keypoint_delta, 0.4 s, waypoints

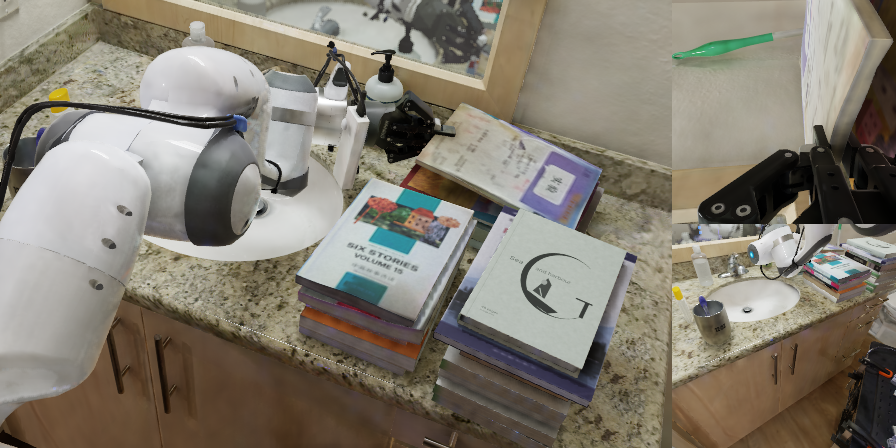R 234 697 964, 99 11 -1, -11 99 3, 15. Camera 813, 6 68 73, 100 -8 0

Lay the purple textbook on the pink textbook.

R506503497499516500502487500
